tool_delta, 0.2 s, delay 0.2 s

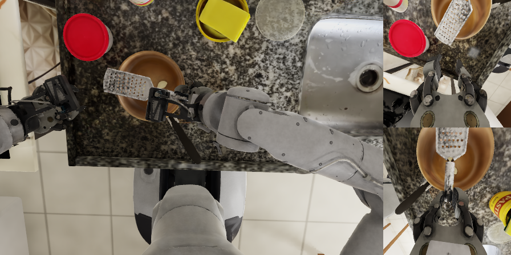R -25 667 -93, -47 88 2, 18 7 98, 20. L -271 619 -92, 46 87 19, 37 0 -93, 32. Camera 767, 0 97 -25, 100 0 0

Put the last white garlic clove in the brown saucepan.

R495503513500500499480 L500500500500500500501
